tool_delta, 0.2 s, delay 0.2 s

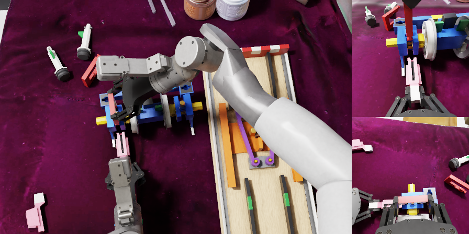R -134 954 347, -70 70 -11, -16 0 99, 50. L -122 1075 245, -13 51 85, 99 0 16, 14. Camera 1113, 0 95 32, 100 0 0

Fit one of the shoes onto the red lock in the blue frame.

R493501507499500501458 L500500500500500500486
